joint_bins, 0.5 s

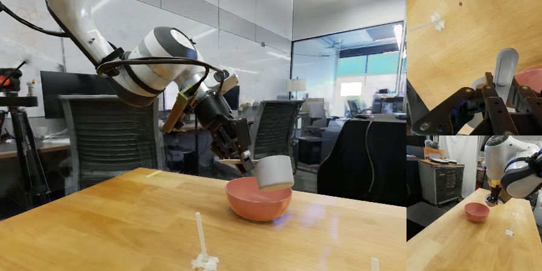R joints 45 38 -47 -111 -16 141 31, 641 -80 155, 9 -58 -81, 24 80 -55, 20. Camera 255 -352 291, 69 71 -15, 72 -70 -1

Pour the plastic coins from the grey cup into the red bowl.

128 141 131 146 115 105 117 0
